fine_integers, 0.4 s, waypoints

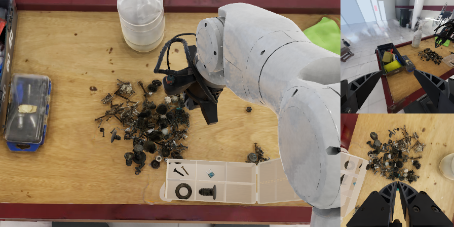R 424 -62 66, -6 24 -97, 96 27 0, 3. L 259 414 233, 75 -30 -59, -39 -92 -2, 90. Camera 162 -24 918, 26 0 -96, 2 -100 0
42379,-6197,6638,-17748,-23422,-2224,330,25858,41393,23271,26062,-5493,13378,8980

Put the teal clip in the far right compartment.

32144,-13454,6005,-21500,-21772,-1147,0,25858,41393,23271,26062,-5493,13378,8980
